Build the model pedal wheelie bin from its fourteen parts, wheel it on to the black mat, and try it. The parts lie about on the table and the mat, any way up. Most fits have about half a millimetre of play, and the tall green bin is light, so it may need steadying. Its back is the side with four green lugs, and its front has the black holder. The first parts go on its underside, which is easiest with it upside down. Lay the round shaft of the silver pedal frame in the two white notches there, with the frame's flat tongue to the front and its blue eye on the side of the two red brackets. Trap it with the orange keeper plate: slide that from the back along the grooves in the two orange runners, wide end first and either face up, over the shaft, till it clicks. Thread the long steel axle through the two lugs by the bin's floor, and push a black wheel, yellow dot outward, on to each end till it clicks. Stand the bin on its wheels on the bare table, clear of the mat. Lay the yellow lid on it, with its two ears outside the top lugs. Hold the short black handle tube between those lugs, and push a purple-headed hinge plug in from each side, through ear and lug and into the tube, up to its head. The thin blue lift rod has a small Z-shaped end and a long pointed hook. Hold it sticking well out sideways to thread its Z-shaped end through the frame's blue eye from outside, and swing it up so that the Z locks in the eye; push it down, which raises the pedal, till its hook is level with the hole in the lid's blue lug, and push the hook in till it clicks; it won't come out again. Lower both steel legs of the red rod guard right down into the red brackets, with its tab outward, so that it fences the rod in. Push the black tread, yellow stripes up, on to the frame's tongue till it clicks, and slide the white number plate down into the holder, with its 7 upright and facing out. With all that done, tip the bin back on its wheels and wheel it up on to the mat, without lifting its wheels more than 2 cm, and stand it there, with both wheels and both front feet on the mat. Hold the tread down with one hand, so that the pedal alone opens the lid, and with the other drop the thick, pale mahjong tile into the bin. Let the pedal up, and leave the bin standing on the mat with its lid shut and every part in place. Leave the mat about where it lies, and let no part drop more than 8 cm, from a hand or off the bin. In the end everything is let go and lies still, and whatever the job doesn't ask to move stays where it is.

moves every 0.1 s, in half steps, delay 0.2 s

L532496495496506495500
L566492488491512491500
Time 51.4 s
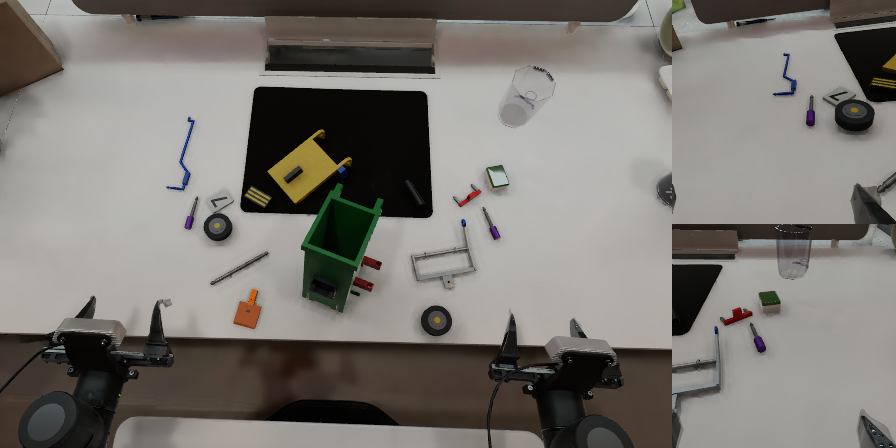C569 R576664276510527596600500490088 L423662284502527596599512495088

L595470483496516486500
L604454483501516485500
L610438489508514481500
L611428496514510478500
L617432502517508477500
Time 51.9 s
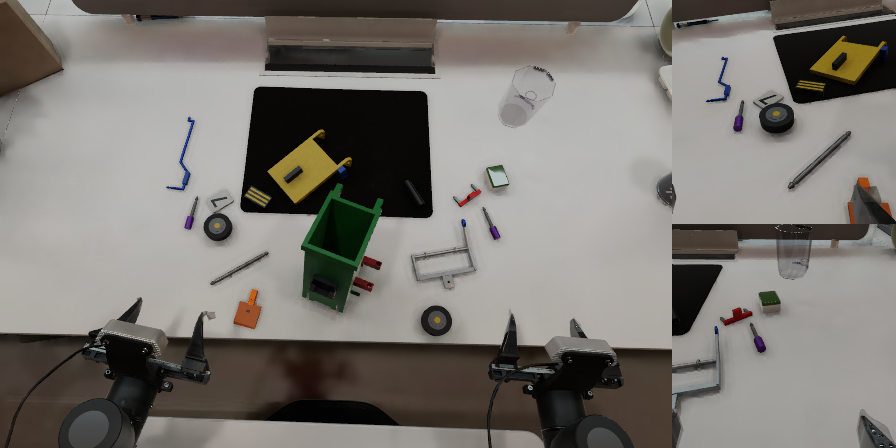C569 R576664276510527596600500490088 L447656279522530593597506475088

L623442503515508476500
L628466507511508479500
L630486511510508481500
L612514515507506488500
L597528518506506489500
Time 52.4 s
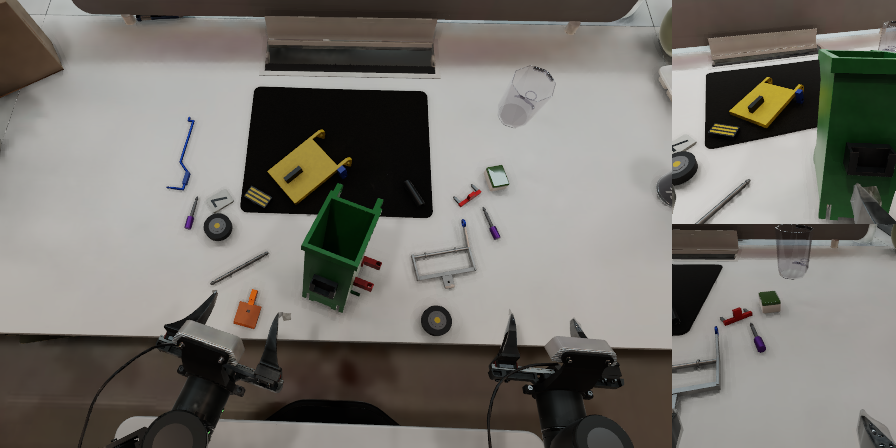C569 R576664276510527596600500490088 L477650280533521592594500466088

L569536519505504496500
L552536521
L540536519502502496500
L535540519501504498500
L524532515500502500500
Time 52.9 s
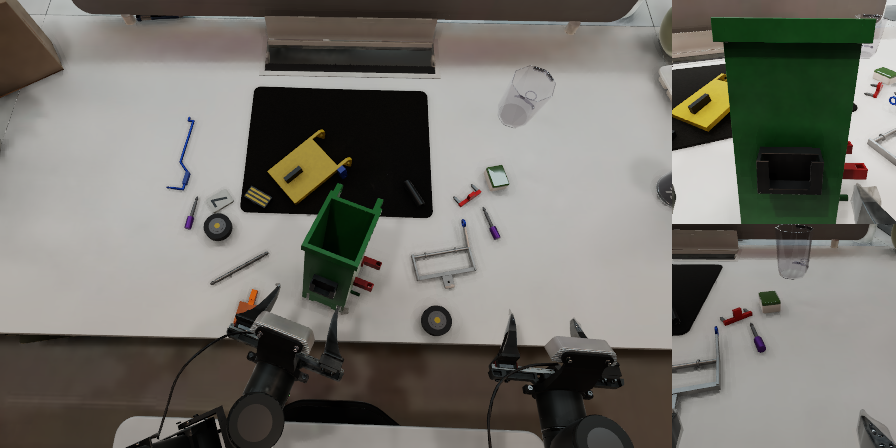C569 R576664276510527596600500490088 L494661283537519591593500462088

L517524511
L510510507
L504502505
L501496503
hold
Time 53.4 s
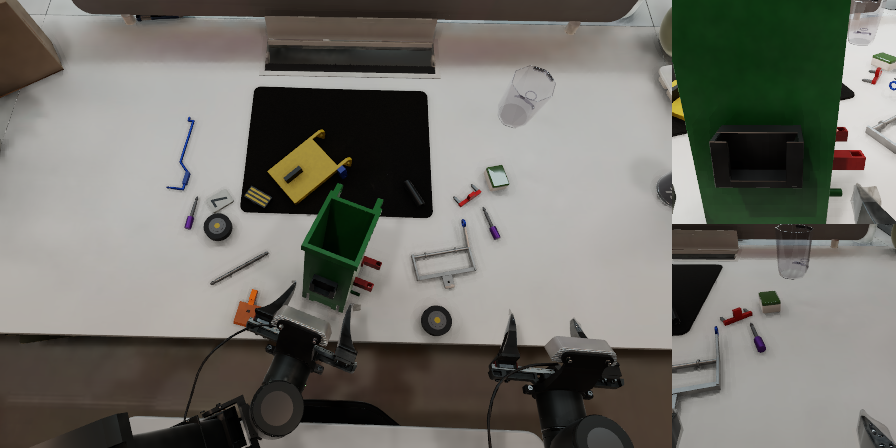C569 R576664276510527596600500490088 L497667285537520591592500462088

hold
hold
hold
hold
L506500514
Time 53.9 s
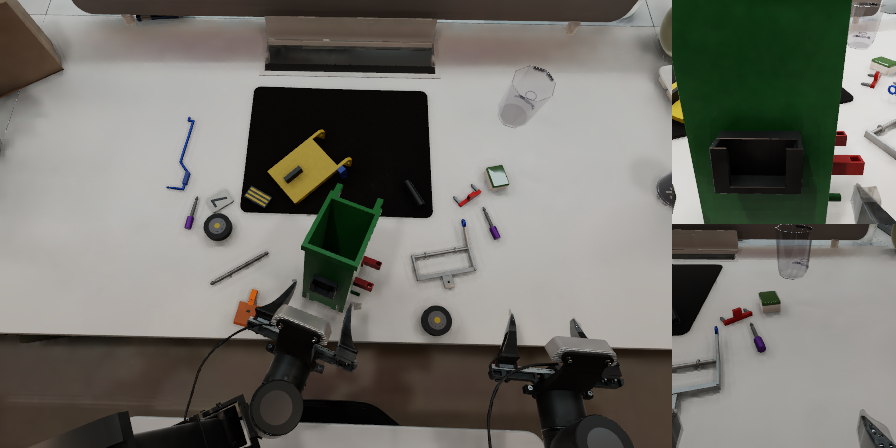C569 R576664276510527596600500490088 L497667286538519591592500462088

L512502529
L515502535
L513502530
L511502522
L508504518
L508504515
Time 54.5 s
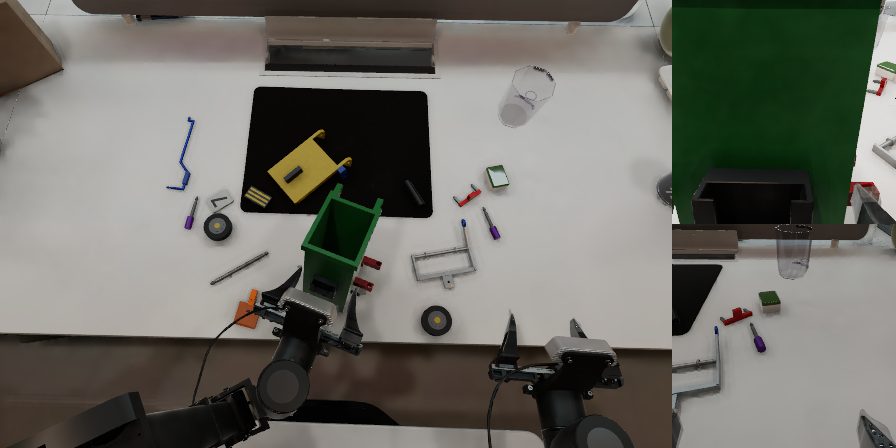C569 R576664276510527596600500490088 L500667292538519591592499462088

L508504515
L507504513
L507506513
L507506513
L504504509
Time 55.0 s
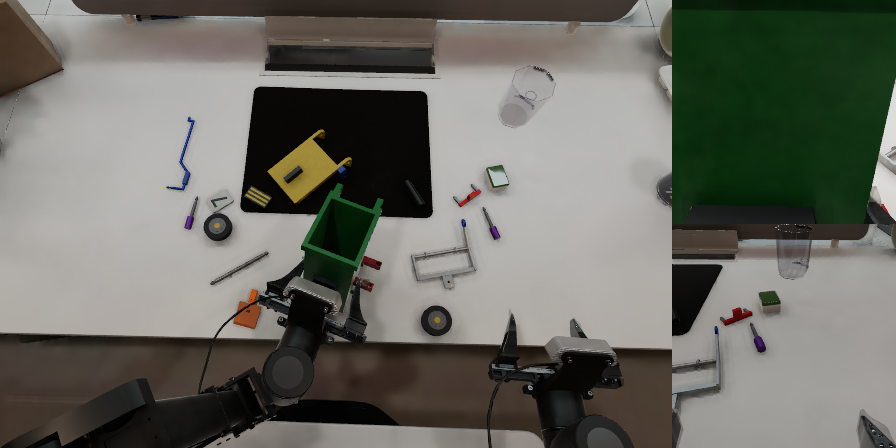C569 R576664276510527596600500490088 L501668296538519591592499462088

L503502504499502502460
L502502501500502500460
L500502500500502500460
L500500500500500500460
L500500500499500502460
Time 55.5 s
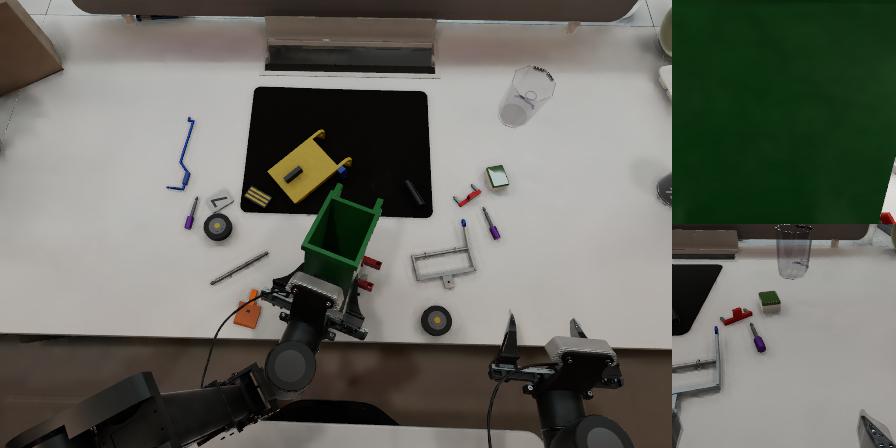C569 R576664276510527596600500490088 L502668297538519590592500461076

hold
hold
hold
hold
L500482500
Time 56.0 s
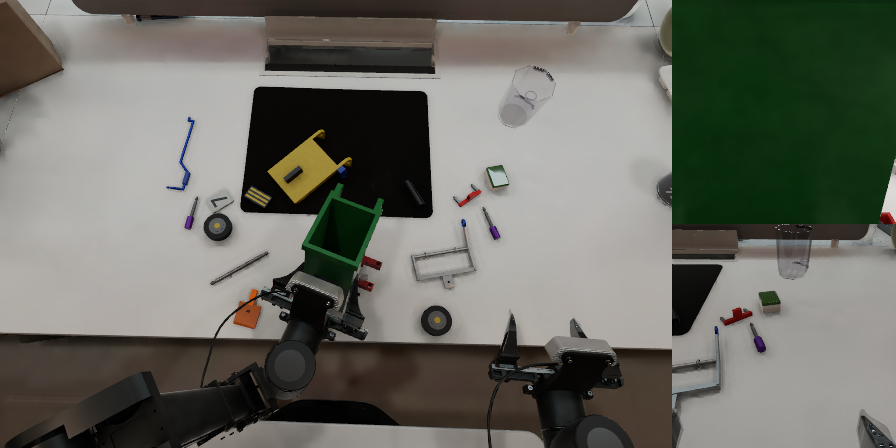C569 R576664276510527596600500490088 L502668297538520590592500461076

L501462498
L493444505504500502490
L489428512507498499490
L473414529514498516490
L459410539519498533490
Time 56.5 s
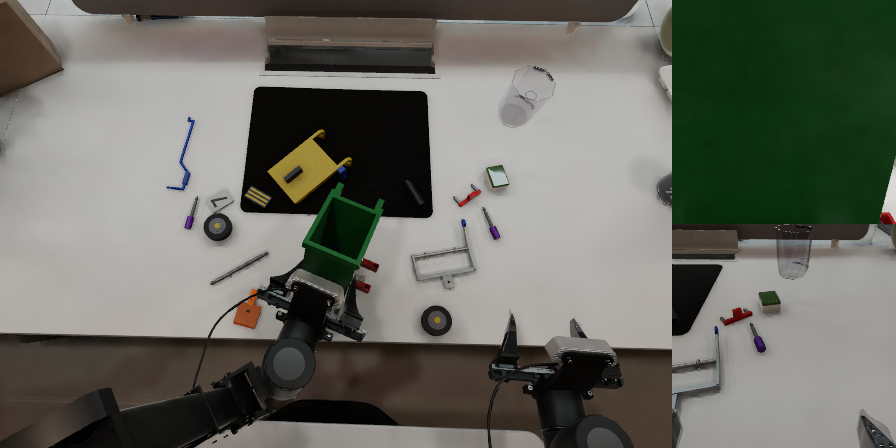C569 R576664276510527596600500490088 L500663297538524590592504460076

L458420536524500549490
L469432529523502558490
L484444521522506561490
L491446516522506560490
L497450514522506560490
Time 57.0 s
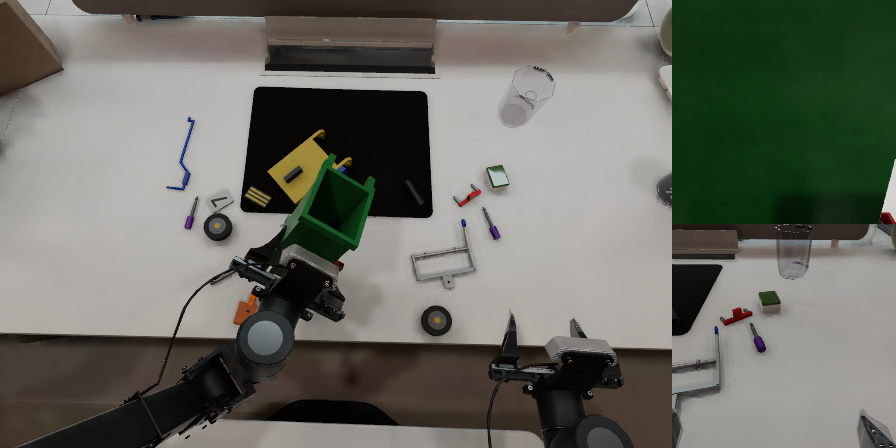C569 R576664276510527596600500490088 L492652303531527591580544460076

L499452511522506560490
L502452510522506560490
L504452509522506557490
L508454506522506557490
L511458506521506559490
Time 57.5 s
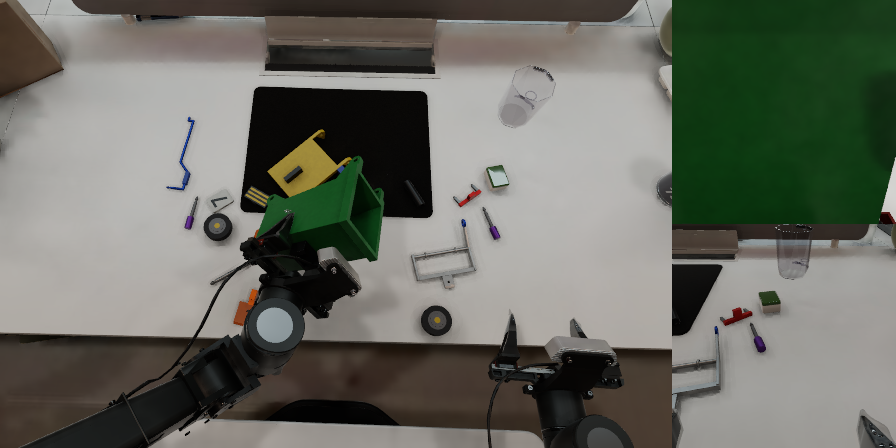C569 R576664276510527596600500490088 L491648304524531592542582461076

L512464504520506561490
L512466504520506561490
L512466502521508559490
L515466501519508558490
L516468500519508558490
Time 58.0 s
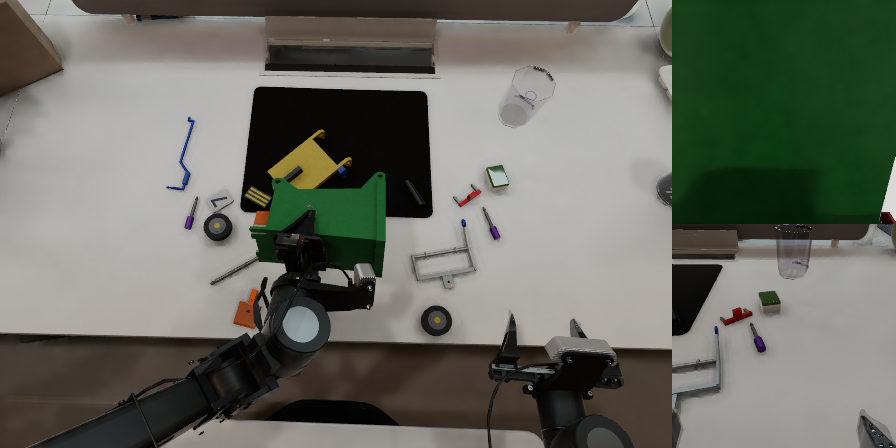C569 R576664276510527596600500490088 L493646304518533593492595468076

L517470498518506560490
L515472497518506560490
L516474495518506560490
L517478493518508560490
L518480492518508560490
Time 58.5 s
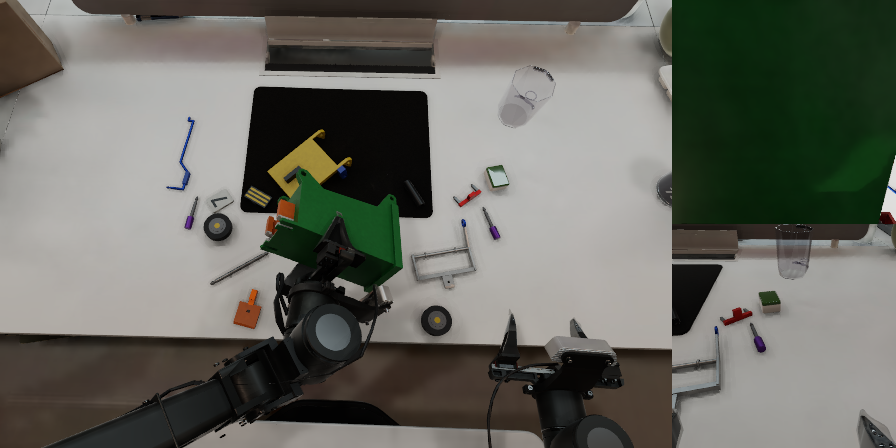C569 R576664276510527596600500490088 L497645302513532594443580480076

L518482492519506558490
L517484489521506559490
L516490486521504559490
L515492485519504558490
L509502482520504556490
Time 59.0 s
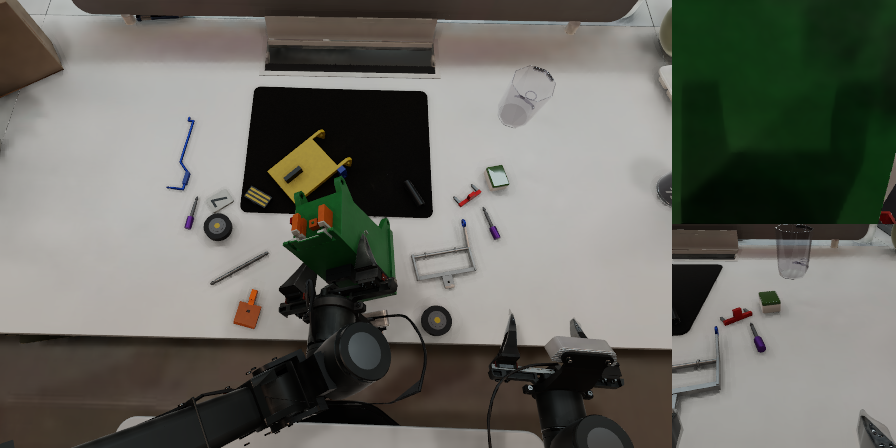C569 R576664276510527596600500490088 L501647299509529595409542496076

L503506481520504552490
L492516482519500540490
L483524484517498532490
L484520491513496514490
L490516497510494503490
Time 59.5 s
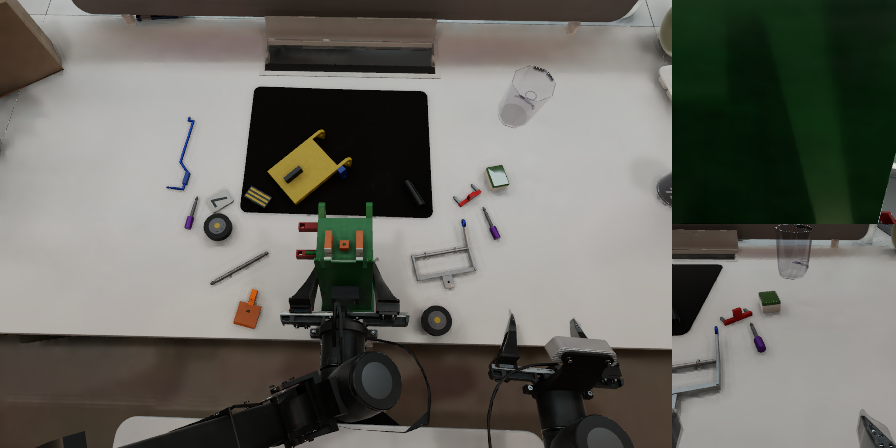C569 R576664276510527596600500490088 L501655294506523597400501506076

L495500502508492493490
L495488502506492492490
L494480503506492492490
L495480502506492492490
L495480502506492492490
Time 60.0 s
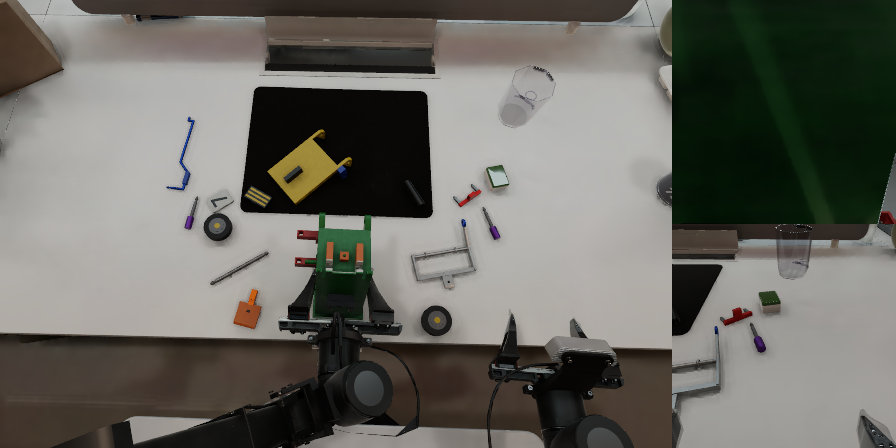C569 R576664276510527596600500490088 L501659293506522597400497507076

L495480502506492492490
L496486503504496493490
L499490502
L502494501
L500496500
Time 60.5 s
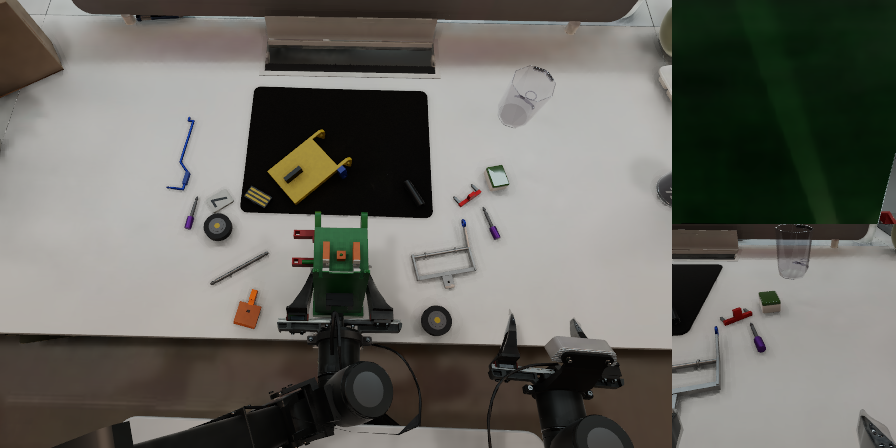C569 R576664276510527596600500490088 L500658293504519598400499504076

hold
hold
hold
hold
hold
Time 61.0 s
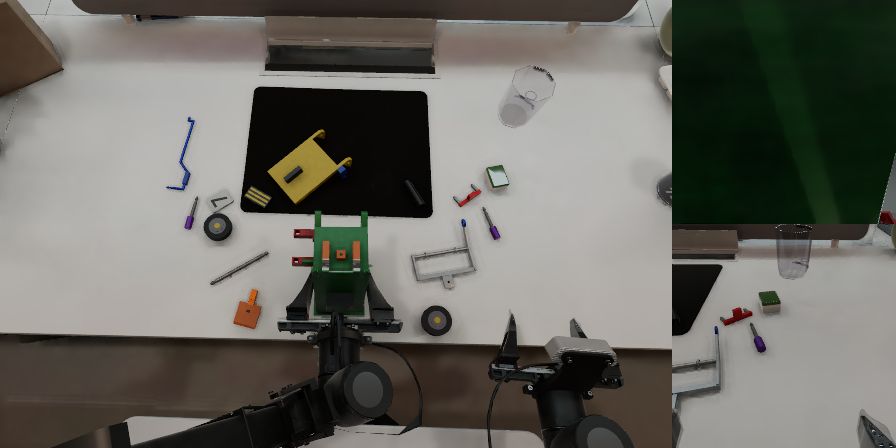C569 R576664276510527596600500490088 L500657293504519598400500504076

L499512502
L500522504
L501530503
L500532500
L501524498
L501518494
L500518491
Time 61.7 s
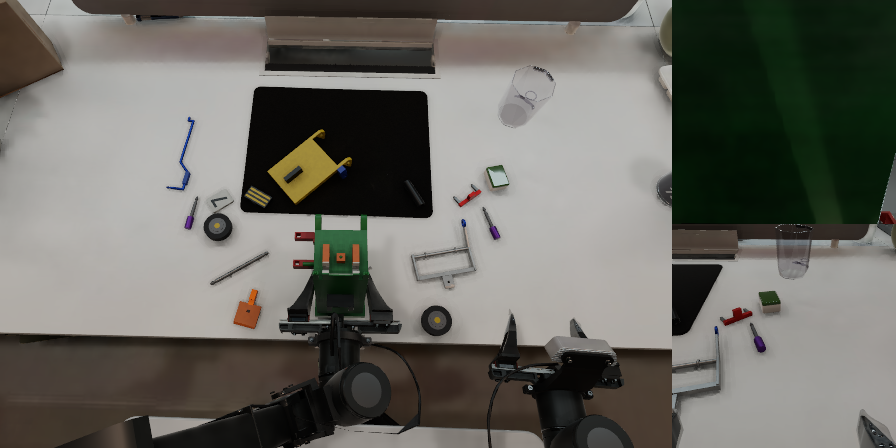C569 R576664276510527596600500490088 L500661293504519598400501504076

L499520488
L499520486
L499522486
L501522489
L501520494
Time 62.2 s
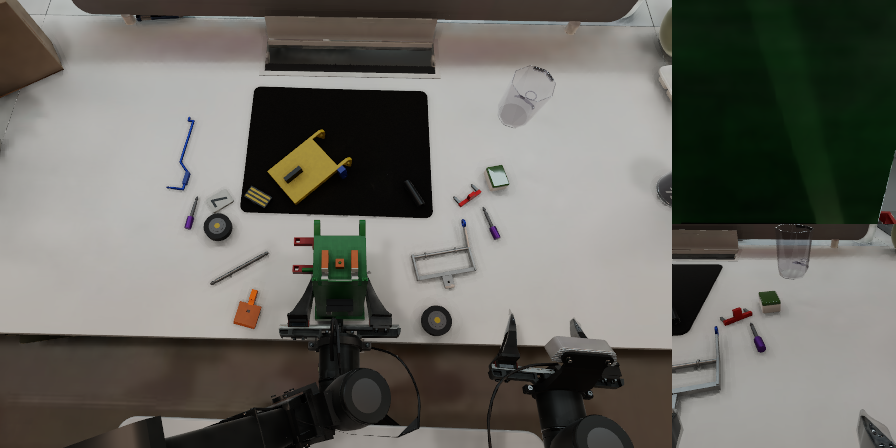C569 R576664276510527596600500490088 L500662292503517598400502503076

L502518496
L502518496
L502518496
L502518496
L501516498
L503514499
L504510500
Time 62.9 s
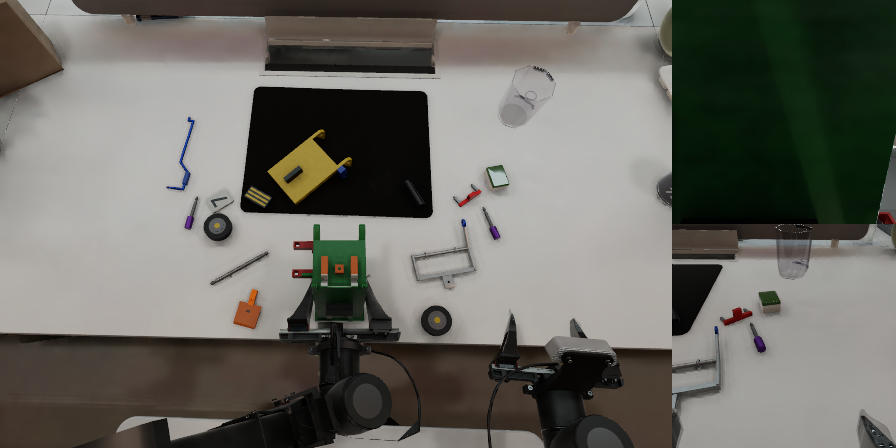C569 R576664276510527596600500490088 L500663290503517598400501503076

L503510499
L502508501
L502506501
L502506501
L502506501
L502506501
L502504501
L503504499
L503504499
L503504499
L503504499
L503504499
L503504499
L503504499500502500514
L503504499499500502513
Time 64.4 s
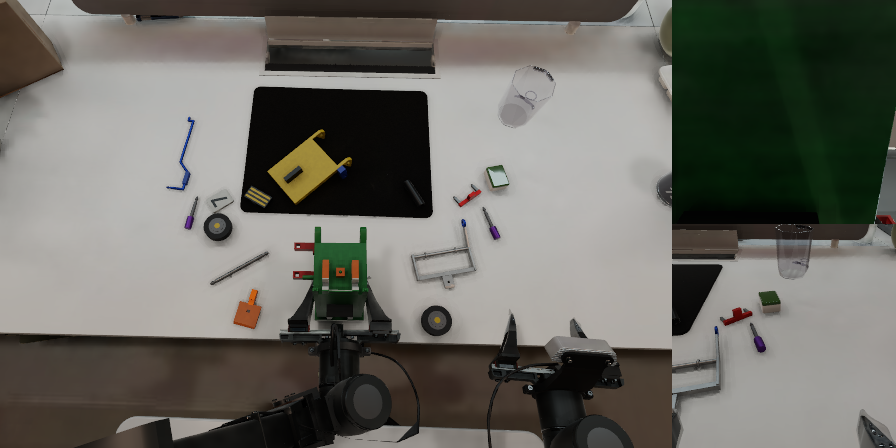C569 R576664276510527596600500490088 L500664290503518598400501503076

L503504499500500500511
L494482499505492496500
L493478501506492494500
L493484501505494496500
L496488500
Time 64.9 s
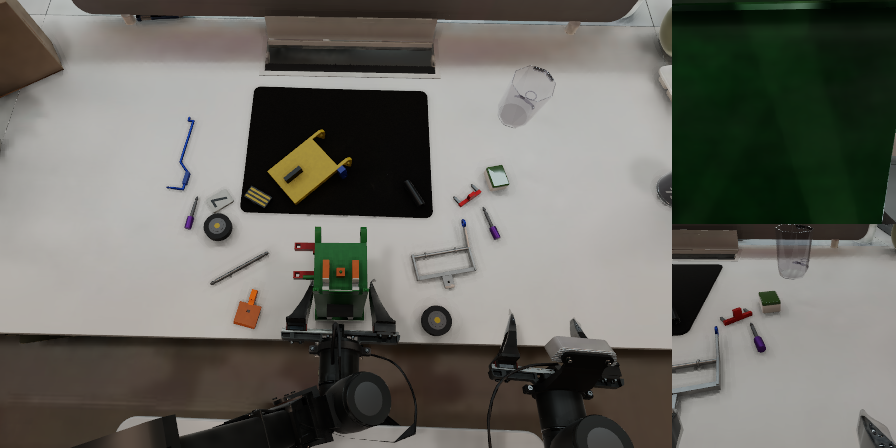C569 R576664276510527596600500490088 L501666291505520598400500505087

R494496499491502513460 L498490478
R488490498480504528460 L498490458
R480482499472508544460 L496488444
R478482502465514552467 L494490444
R476486507460518553479 L494478456
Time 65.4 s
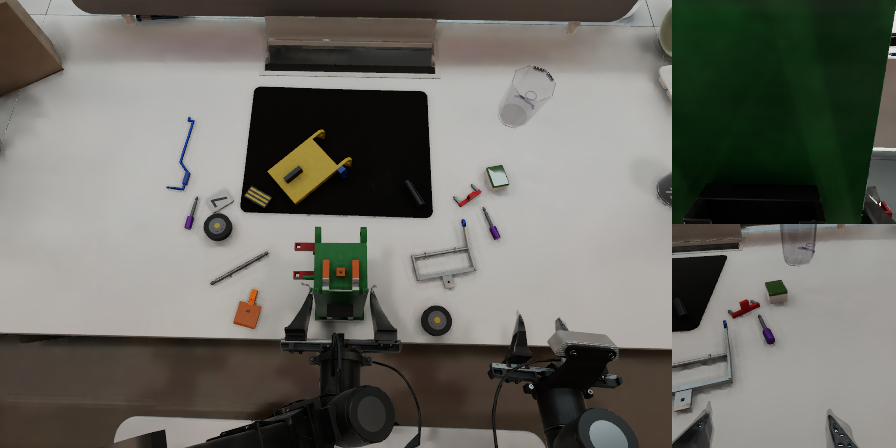C569 R573662275506539592599512488045 L501663284505518598400502505087

R474488511458522553491 L495468468500500500500
R472494519457528547500 L493458480499502497500
R470496522456532544500 L490456485498504499500
R469502529456538540500 L474448486
R467506532455540537500 L462446482496506503500
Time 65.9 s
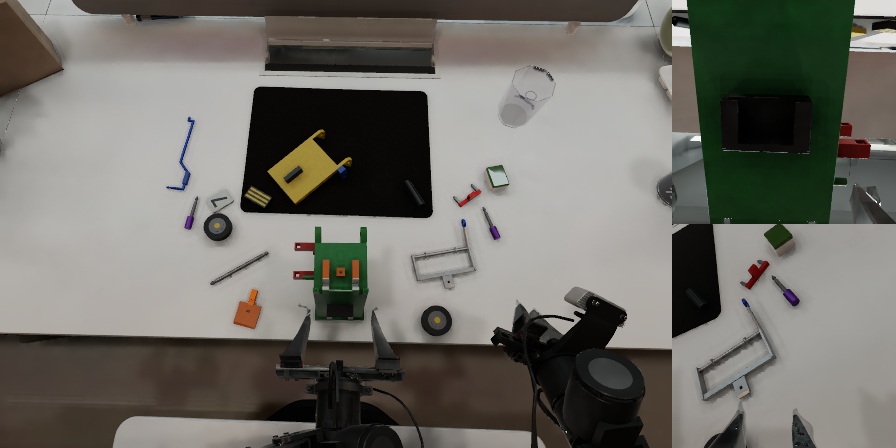C569 R566658279499568573585540464024 L500655277506518598400503506087

R463516535453544532500 L435454481496506507500
R459522535452546526500 L417466478496506512500
R454534534454550518500 L420498489498500512500
R454542534453554511500 L433524498501496512500
R453554532454556505500 L469536506502492505500
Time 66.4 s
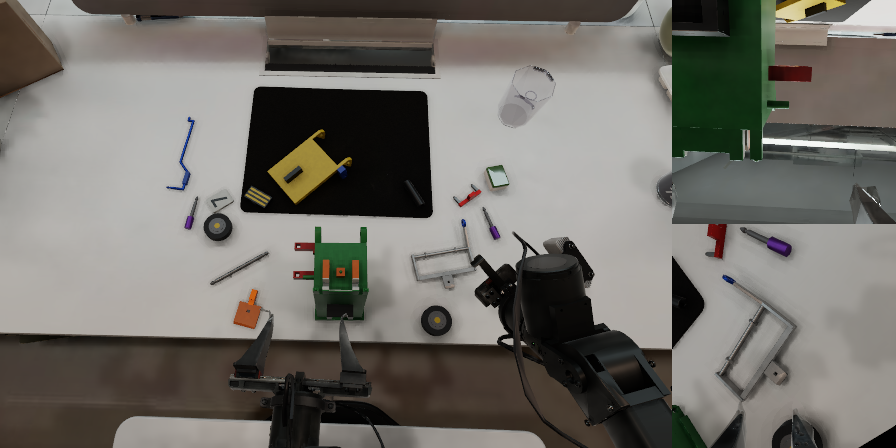C569 R556662290499590543558535426024 L485643273509520598400502509087

R453560529457556500500 L498528512504488497500
R457560516463552494500 L509516509503492495500
R466556509469546490500 L503504504
R479544500477536488500
R488534498483526489500
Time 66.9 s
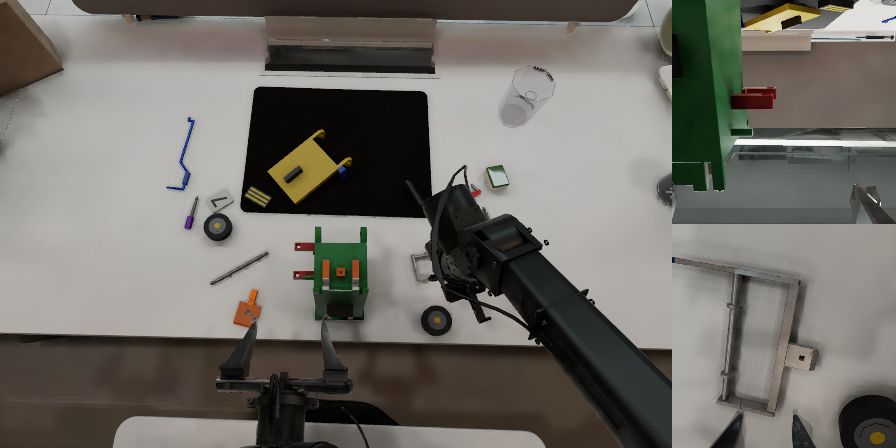C569 R544677298510599511524509403024 L482649274504519598400500504087

R497514494490516490500
R504502493495508493500
R509496491498502495500
R509498491
R509498491
